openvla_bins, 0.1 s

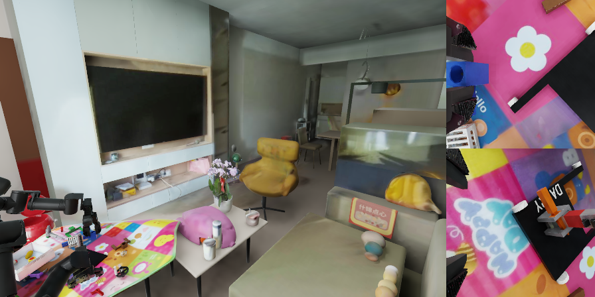R -755 737 1147, -34 68 65, 81 -14 57, 82. L -917 602 1456, -6 93 35, -88 12 -47, 32. Camera 1021, 0 -97 -24

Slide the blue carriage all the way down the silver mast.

128 128 128 128 128 128 255 129 120 122 121 131 120 0
